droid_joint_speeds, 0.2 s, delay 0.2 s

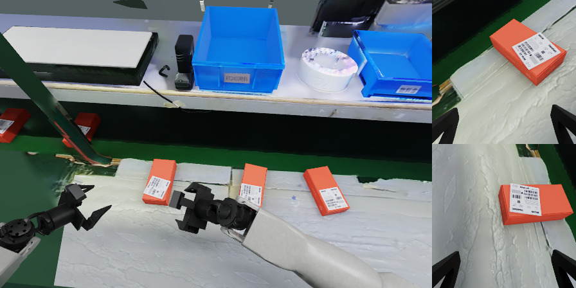R joints -13 -25 58 112 0 -43 19, 384 161 172, 33 70 -64, 94 -26 20, 89. L joints -46 60 14 -107 28 0 25, 413 434 167, 67 -47 -57, -68 -70 -21, 89. Torso joints -205. Base. Head 0 55. Camera 160 61 826, 57 0 -82, -1 -100 0

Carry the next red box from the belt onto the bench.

done
